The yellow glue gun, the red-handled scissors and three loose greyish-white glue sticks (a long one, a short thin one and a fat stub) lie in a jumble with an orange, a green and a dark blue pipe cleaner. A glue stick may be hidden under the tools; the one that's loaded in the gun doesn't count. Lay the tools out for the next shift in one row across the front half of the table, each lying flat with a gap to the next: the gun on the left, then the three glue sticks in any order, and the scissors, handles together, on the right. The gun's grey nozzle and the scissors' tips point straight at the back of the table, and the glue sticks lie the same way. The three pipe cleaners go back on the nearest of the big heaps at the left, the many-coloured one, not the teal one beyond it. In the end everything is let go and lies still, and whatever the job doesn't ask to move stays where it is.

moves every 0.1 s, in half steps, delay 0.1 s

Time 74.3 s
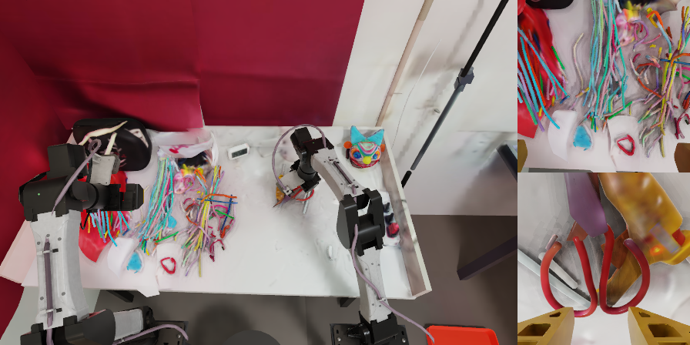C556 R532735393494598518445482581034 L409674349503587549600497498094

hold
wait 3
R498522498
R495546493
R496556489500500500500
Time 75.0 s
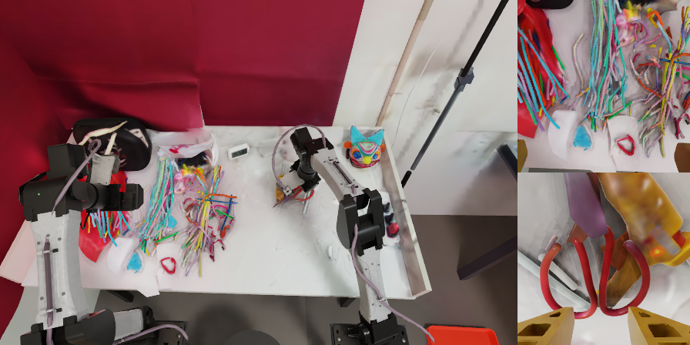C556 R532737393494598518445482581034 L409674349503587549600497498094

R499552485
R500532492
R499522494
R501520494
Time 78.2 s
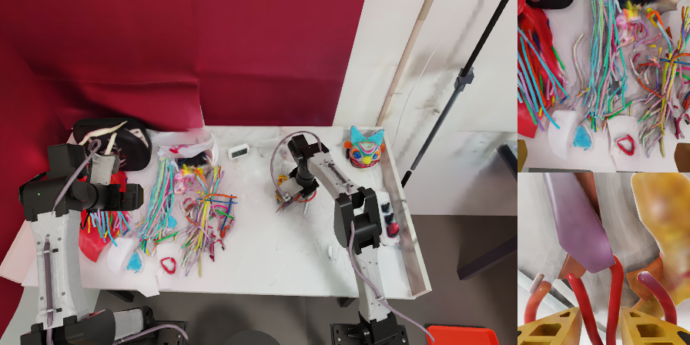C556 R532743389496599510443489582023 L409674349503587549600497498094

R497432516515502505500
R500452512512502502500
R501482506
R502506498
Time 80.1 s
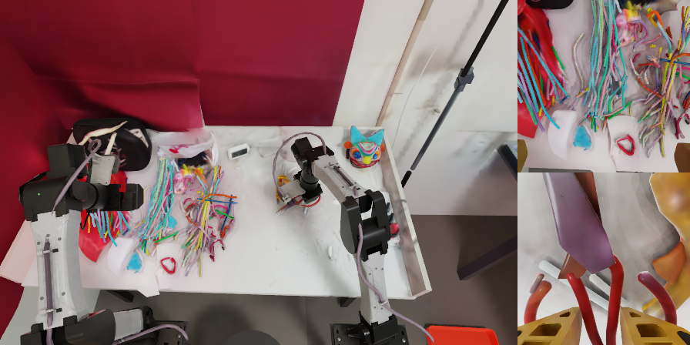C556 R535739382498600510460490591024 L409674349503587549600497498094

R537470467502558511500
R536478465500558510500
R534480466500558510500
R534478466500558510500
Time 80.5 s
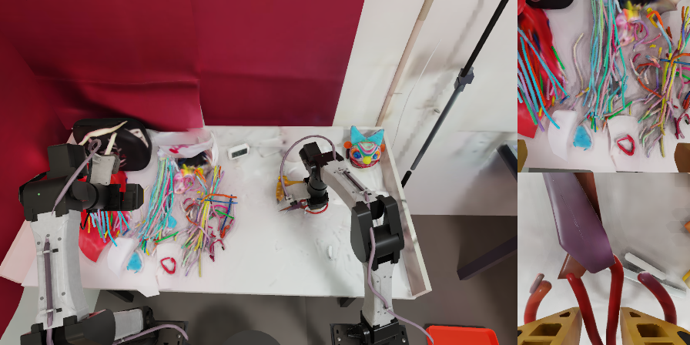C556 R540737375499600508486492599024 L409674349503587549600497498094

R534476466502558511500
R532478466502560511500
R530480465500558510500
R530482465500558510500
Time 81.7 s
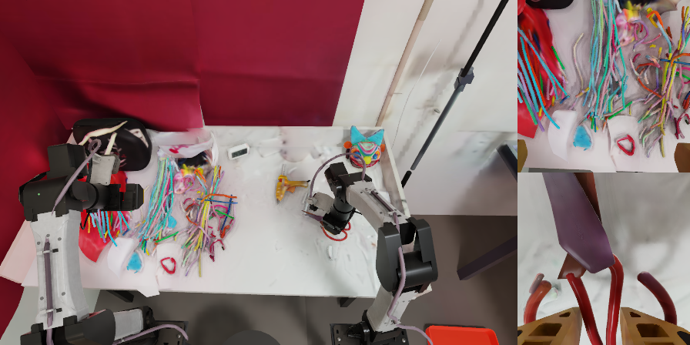C556 R556736352500600499564501577024 L409674349503587549600497498094

R530488461501558506500
R528490461499558504500
R529492459499558504500
R529492459497558504500
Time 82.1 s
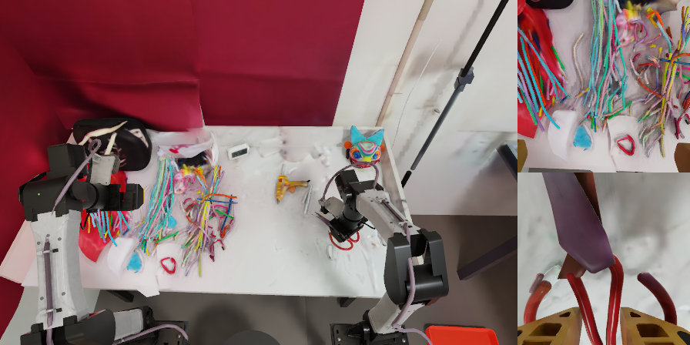C556 R561736345500600497583501556024 L409674349503587549600497498094

R531492457497558504500
R529494457498558502500
R530494455498558502500
R530496455498558500500
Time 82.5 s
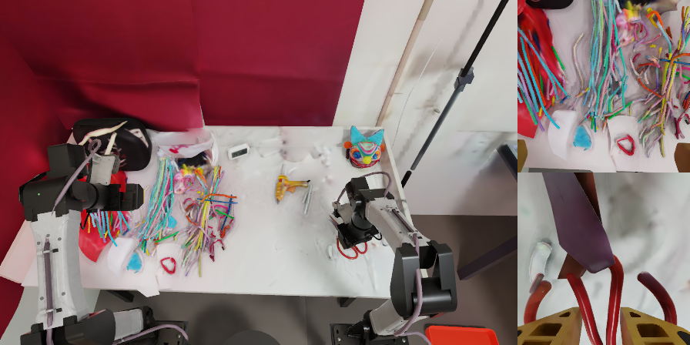C556 R566736338500600494595502531024 L409674349503587549600497498094

R529502457498558500500
R530510455498556500500
R526522464498546500500
R520528473500536500500
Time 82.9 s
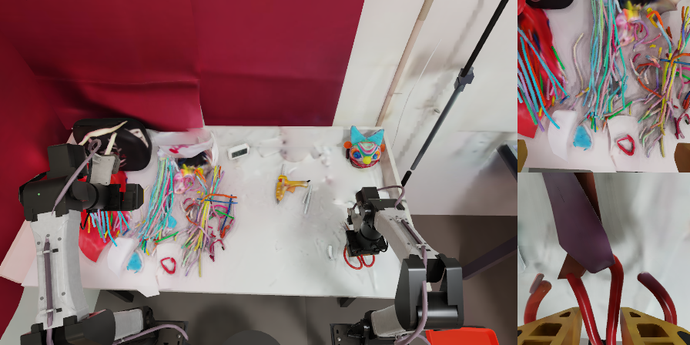C556 R571738329499600491600501504024 L409674349503587549600497498094

R513530486502526498500
R510524490502520498500
R509516494502516498500
R508514500504512501500
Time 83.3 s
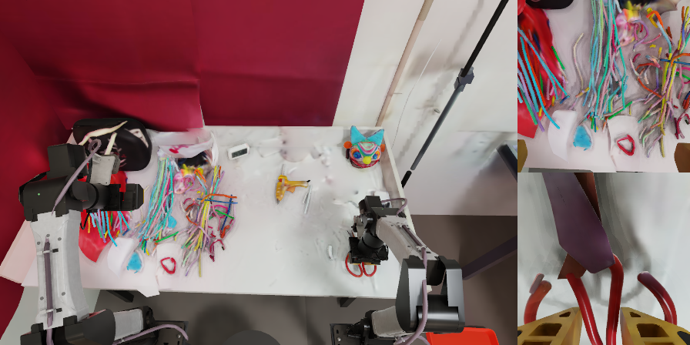C556 R573743325499599489600500491024 L409674349503587549600497498094

R507514504504508501500
R505516503504506501500
R505512503
R504512499
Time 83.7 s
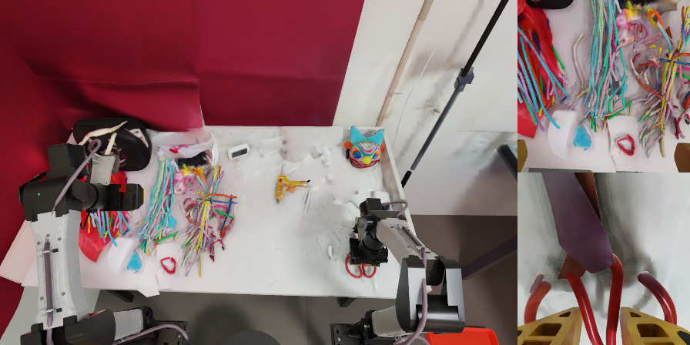C556 R573745326499600491599500488024 L409674349503587549600497498094

R504514499
R504514499
R504512499
R504510499
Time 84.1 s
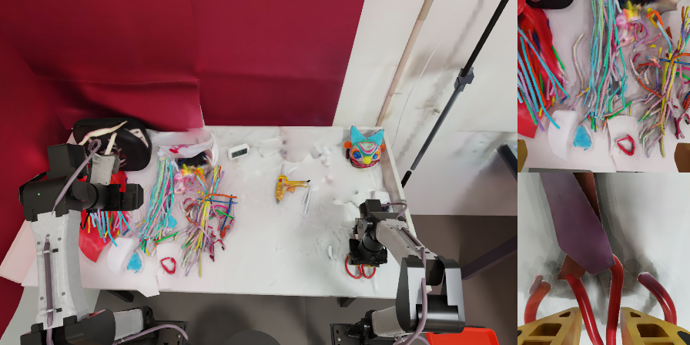C556 R573746326499600491599500488024 L409674349503587549600497498094

R504510499
R504508499498504502514
R504508499498504502511
R502506498500502500505
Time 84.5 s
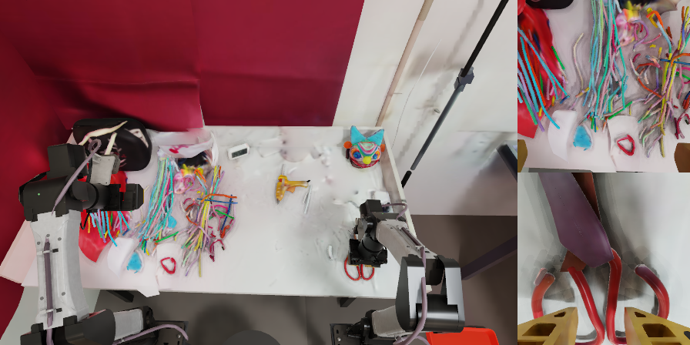C556 R573747326499600491599500487032 L409674349503587549600497498094

R502504500
hold
hold
hold
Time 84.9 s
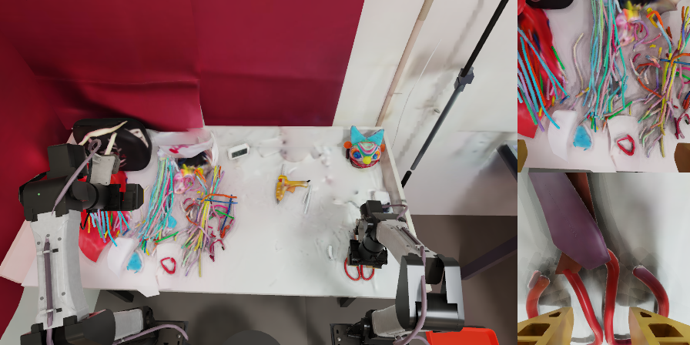C556 R574747325499600491599500487035 L409674349503587549600497498094

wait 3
R499494504
R500490508
R500478512
R500468518
R501448523
R499436522
R477430544508502500500
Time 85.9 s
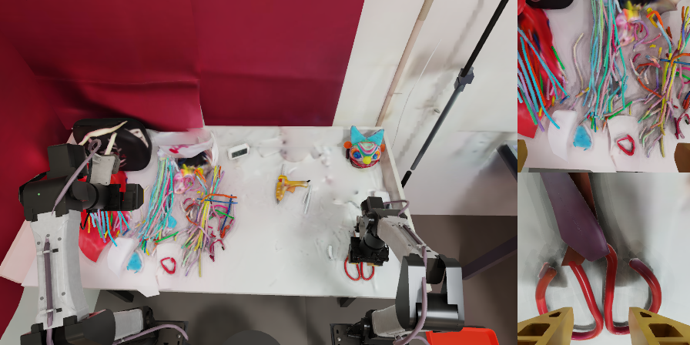C556 R574743326499599489599500487035 L409674349503587549600497498094

R455426570515504497500
R440446584517506497500
R437472579513510497500
R439488567507512497500
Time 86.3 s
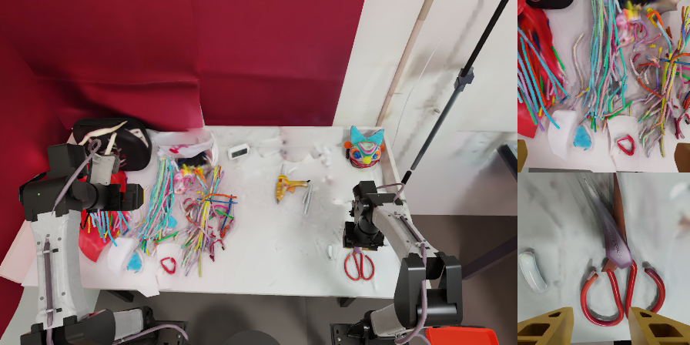C556 R568734336500600495599500486035 L409674349503587549600497498094

R438490571509512498495
R441488578513512497495
R440488582513510497494
R457488559511508496494
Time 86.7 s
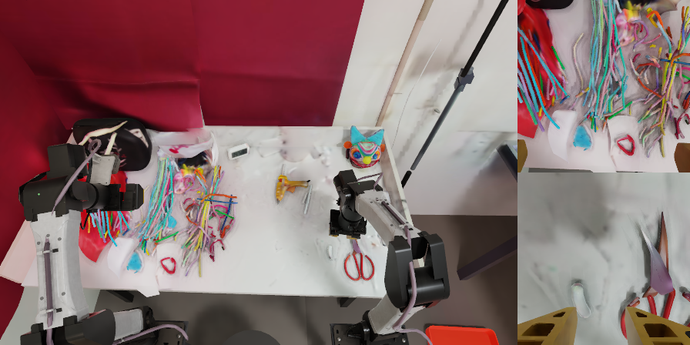C556 R559735346500600497598499481029 L409674349503587549600497498094

R457488561511508496494
R452488566511508496500
R441488578513506497500
R456490556509504496500
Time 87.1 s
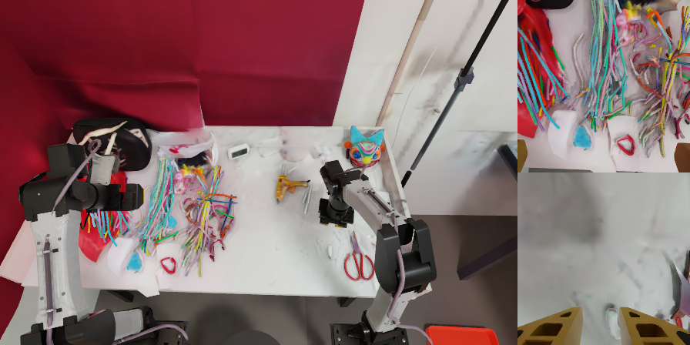C556 R552734356501600501597499477023 L409674349503587549600497498094

R455490558509506496500
R452490566511506496500
R445492568511506496500
R455494550507504495500
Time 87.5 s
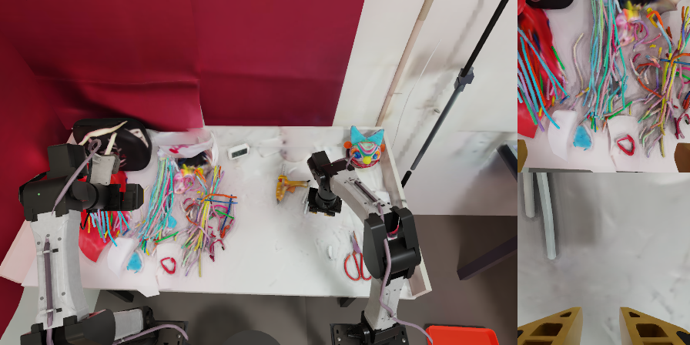C556 R545734366502600506597500474023 L409674349503587549600497498094

R466504538507504495500
R473510531505502495500
R476516526505502495500
R476514528507500497500
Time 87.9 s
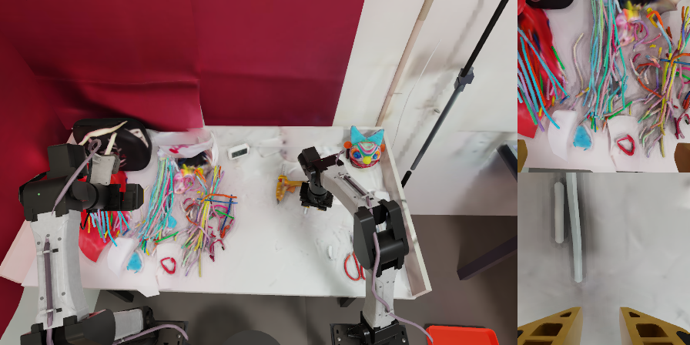C556 R541737371503600507596499472023 L409674349503587549600497498094

R476508526507500497500
R479504524507500497500
R479502524507500497500
R479502522507498497500
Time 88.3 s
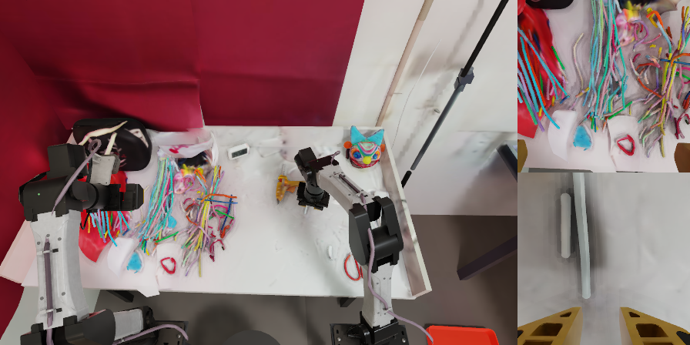C556 R539740374504600508596499470023 L409674349503587549600497498094

R477504522507498497500
R478502520507498497500
R480498516
R485496513
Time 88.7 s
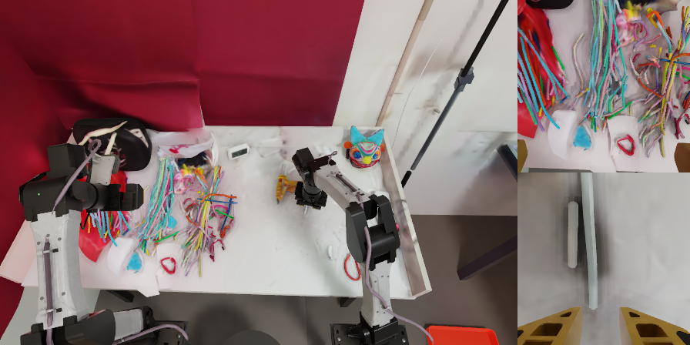C556 R538742375504600509595499470023 L409674349503587549600497498094

R485492513
R485492511
R485492511
R485492511
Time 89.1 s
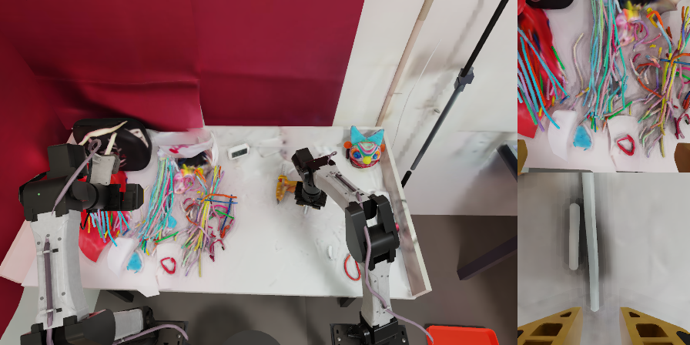C556 R538742376504599509595499470023 L409674349503587549600497498094

R488494508
R495498505
hold
hold
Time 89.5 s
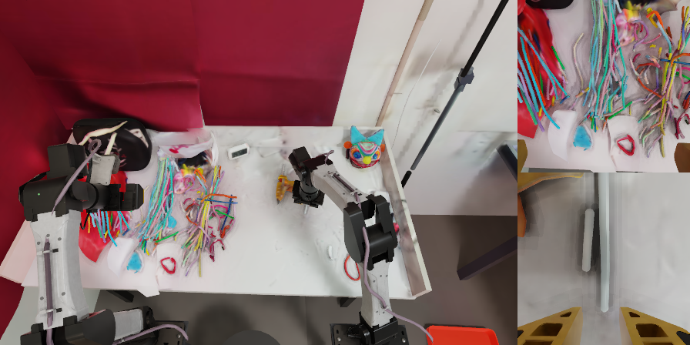C556 R536741377505599511596499471023 L409674349503587549600497498094

hold
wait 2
R502520502
R505538505
R508546502498502500500
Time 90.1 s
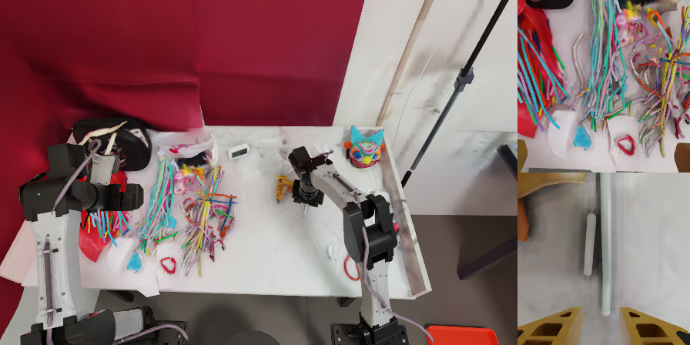C556 R536741379504599513596500471023 L409674349503587549600497498094

R512548490492502498500
R513542484490502498500
R511534486492500498500
R511528486494500499500
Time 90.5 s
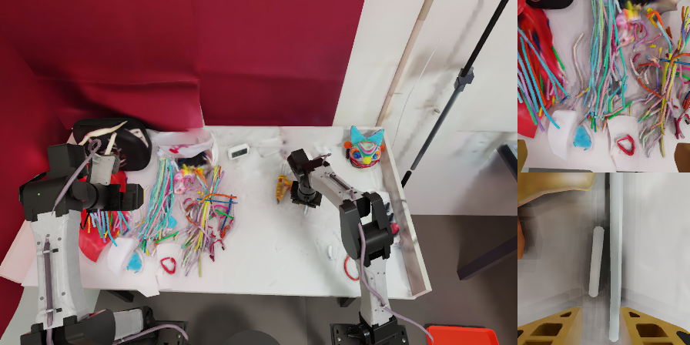C556 R535746380504599513596500471023 L409674349503587549600497498094

R511524486
R511520484494500499500
R511518484494500499500
R511518486494500499500
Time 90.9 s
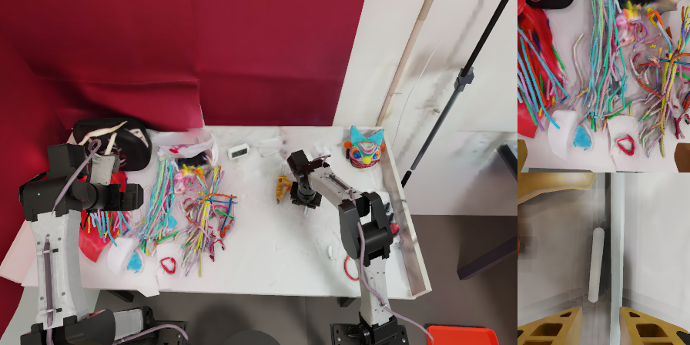C556 R535747380504599513596500471023 L409674349503587549600497498094

R511516486494500499500
R509514486494500499495
R507512487494500501495
R503504496498500502494
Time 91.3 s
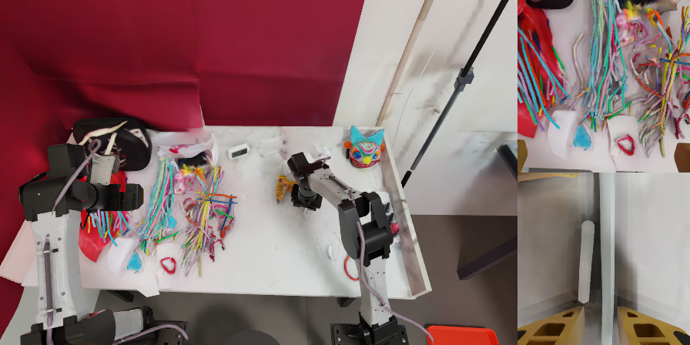C556 R536749378506599512596498471019 L409674349503587549600497498094

R502502498498500502494
R504500499498500500494
R504500499498500500495
R504500499500500500495
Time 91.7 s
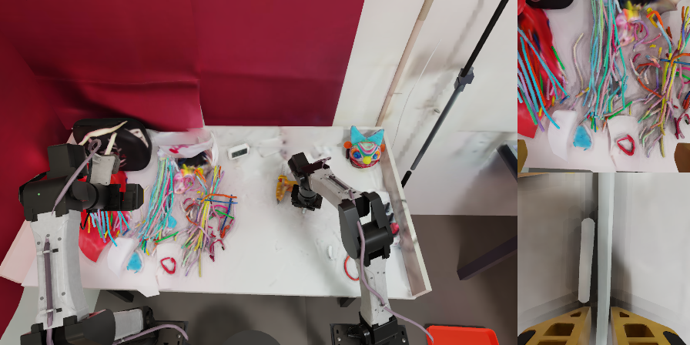C556 R536749378504599511596499471011 L409674349503587549600497498094

R502500500500500500495
R500500498500500498495
R500500500500500500495
R500500500500500500495
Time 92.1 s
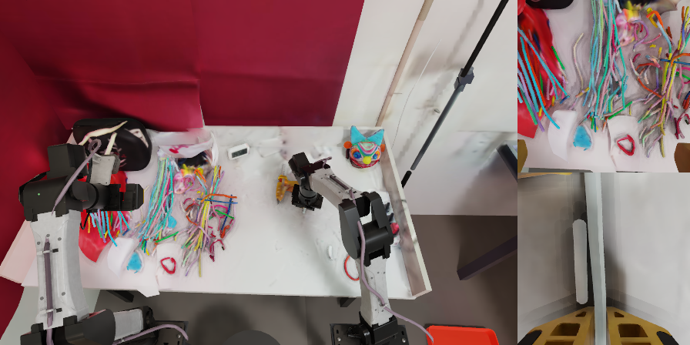C556 R536749378504599511595499470006 L409674349503587549600497498094

R500500500500500500507
R500496502
R499490506
R496478509
R495468515
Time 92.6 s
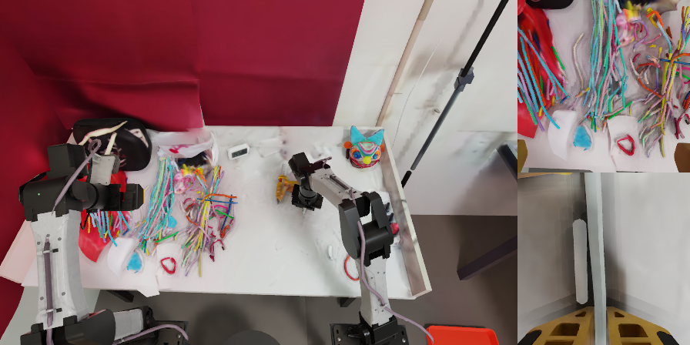C556 R536749378505599510595498470007 L409674349503587549600497498094

R493446513
R494426507508500502500
R494434509510500502500
R490440518513500505500
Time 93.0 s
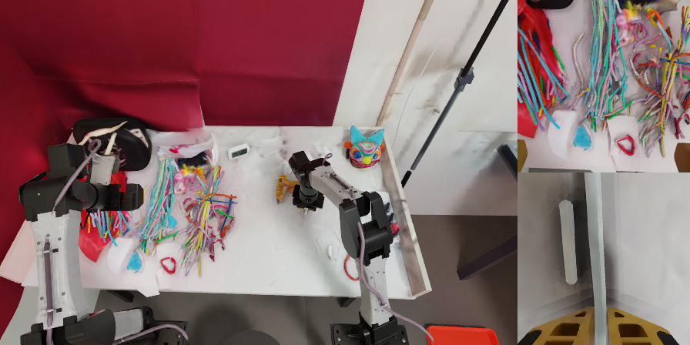C556 R537747375507600504595495471007 L409674349503587549600497498094

R489442524517500506500
R488442526517500506500
R489444524517500506500
R489444524517500506500
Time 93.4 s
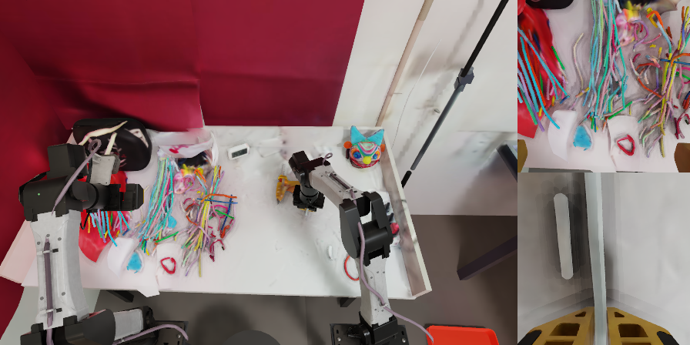C556 R537746375507600504595494471007 L409674349503587549600497498094

R490450520515500505500
R493466513510500502500
R497488504
hold
